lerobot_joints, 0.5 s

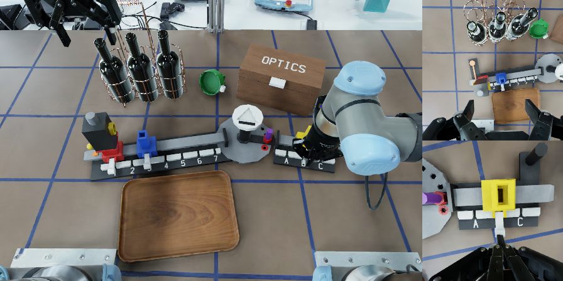R joints 88 -94 140 -137 -91 9, 347 -257 61, 0 0 -100, -19 -98 1, 0. L joints -88 -83 -93 -94 89 2, 443 251 371, -1 -2 -100, 2 -100 2, 88. Camera 4 6 702, 54 1 -84, 1 -100 -1
{"right_j1.pos": 87.6, "right_j2.pos": -94.4, "right_j3.pos": 140.0, "right_j4.pos": -137.1, "right_j5.pos": -90.7, "right_j6.pos": 8.6, "right_grip.pos": 0, "left_j1.pos": -88.2, "left_j2.pos": -83.0, "left_j3.pos": -92.6, "left_j4.pos": -94.4, "left_j5.pos": 89.1, "left_j6.pos": 1.6, "left_grip.pos": 100}

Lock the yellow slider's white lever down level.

{"right_j1.pos": 87.6, "right_j2.pos": -94.5, "right_j3.pos": 140.2, "right_j4.pos": -137.2, "right_j5.pos": -90.7, "right_j6.pos": 8.6, "right_grip.pos": 0, "left_j1.pos": -88.2, "left_j2.pos": -83.0, "left_j3.pos": -92.6, "left_j4.pos": -94.4, "left_j5.pos": 89.1, "left_j6.pos": 1.6, "left_grip.pos": 95}
